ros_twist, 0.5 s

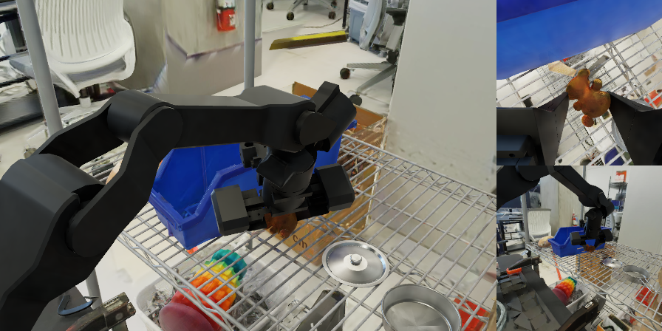R 529 159 64, 27 38 -88, 90 -43 9, 43. Camera 150 -241 509, 53 66 -54, 78 -63 0

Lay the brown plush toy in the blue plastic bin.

twist: {linear: {x: -0.019, y: 0.062, z: 0.186}, angular: {x: -0.16, y: -0.40, z: 0.00}}
gripper: {position: 0.000}
